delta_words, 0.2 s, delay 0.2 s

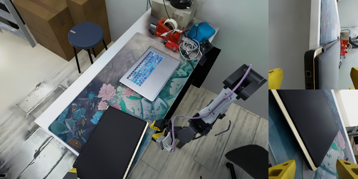R 94 830 244, -90 41 17, -26 -79 55, 51. L -271 876 54, 5 34 94, 15 -93 33, 87. Camera 899, 0 87 50, 100 0 0

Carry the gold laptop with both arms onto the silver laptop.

R left 1 up 4 away 1 tipnear 1 cw 2 tipleft 2 close 1 L right 7 down 1 away 2 tipaway 1 tipright 2 close 1
